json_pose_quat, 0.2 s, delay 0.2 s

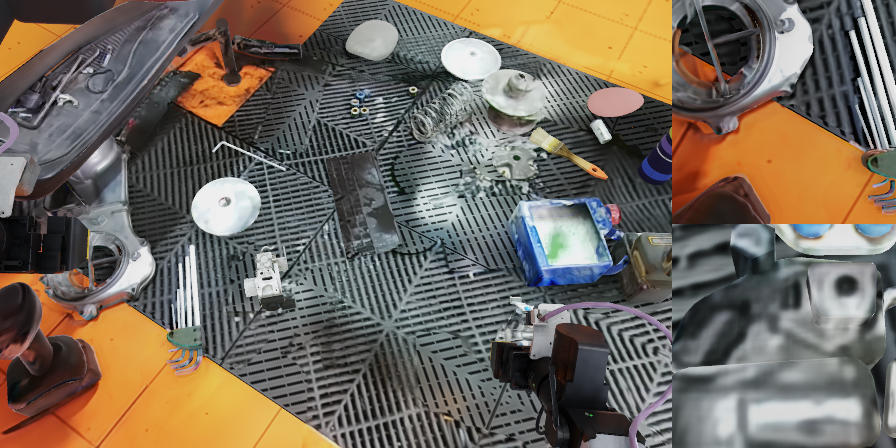R 264 -313 40, 66 1 -75, 2 -100 0, 65. L 275 361 306, 44 -1 -90, 3 -100 2, 94. Camera -2 -22 854, 51 3 -86, 6 -100 0
{"right": {"position": [0.264, -0.313, 0.040], "rotation": [0.002, -0.935, -0.008, -0.354], "gripper": 0.065}, "left": {"position": [0.275, 0.361, 0.306], "rotation": [0.008, 0.974, 0.017, 0.227], "gripper": 0.094}}

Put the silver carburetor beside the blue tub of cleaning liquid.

{"right": {"position": [0.267, -0.312, 0.030], "rotation": [0.006, -0.932, -0.020, -0.363], "gripper": 0.094}}
